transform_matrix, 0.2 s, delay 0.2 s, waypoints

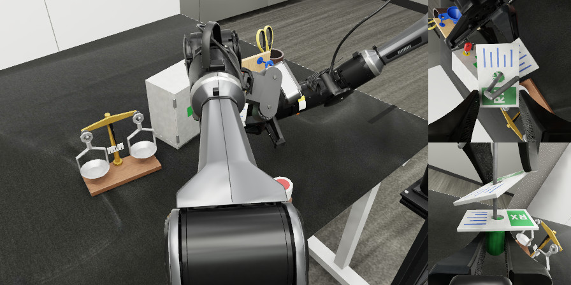R 294 60 241, 34 93 -13, 88 -27 39, 20. L 286 99 307, 50 -45 -74, -43 61 -66, 43. Camera -143 470 685, 59 -50 -64, -65 -76 -1
right matrix: -0.332 0.880 0.340 0.294 0.248 -0.266 0.931 0.060 0.910 0.394 -0.130 0.241; gripper: 0.020
left matrix: -0.755 -0.428 0.497 0.286 -0.646 0.615 -0.452 0.099 -0.112 -0.663 -0.740 0.307; gripper: 0.043

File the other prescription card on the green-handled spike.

right matrix: -0.332 0.876 0.350 0.294 0.244 -0.279 0.929 0.060 0.911 0.393 -0.122 0.241; gripper: 0.007
left matrix: -0.755 -0.428 0.497 0.286 -0.646 0.615 -0.452 0.098 -0.112 -0.663 -0.741 0.308; gripper: 0.056
